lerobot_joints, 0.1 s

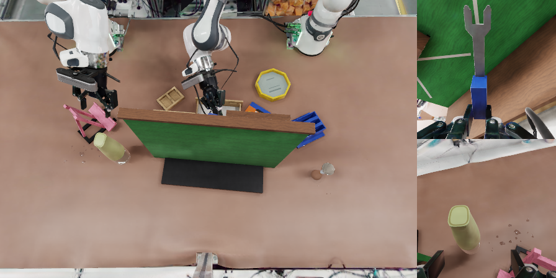R joints 9 -18 14 -147 -49 149 81, 495 -372 271, 55 -23 -81, -33 -94 5, 85. L joints -115 51 54 -114 41 140 -70, 438 54 130, 86 29 -43, -15 -64 -75, 17. Camera 870 30 1042, -34 -1 -94, 0 100 -2
{"right_j1.pos": 9.4, "right_j2.pos": -17.5, "right_j3.pos": 13.6, "right_j4.pos": -147.3, "right_j5.pos": -48.6, "right_j6.pos": 149.2, "right_j7.pos": 81.0, "right_grip.pos": 100, "left_j1.pos": -114.6, "left_j2.pos": 50.6, "left_j3.pos": 53.8, "left_j4.pos": -114.0, "left_j5.pos": 40.6, "left_j6.pos": 140.1, "left_j7.pos": -69.8, "left_grip.pos": 20}

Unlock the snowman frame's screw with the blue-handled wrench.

{"right_j1.pos": 9.4, "right_j2.pos": -17.5, "right_j3.pos": 13.6, "right_j4.pos": -147.3, "right_j5.pos": -48.6, "right_j6.pos": 149.2, "right_j7.pos": 81.0, "right_grip.pos": 100, "left_j1.pos": -114.3, "left_j2.pos": 58.6, "left_j3.pos": 57.7, "left_j4.pos": -113.0, "left_j5.pos": 41.5, "left_j6.pos": 146.4, "left_j7.pos": -78.4, "left_grip.pos": 0}
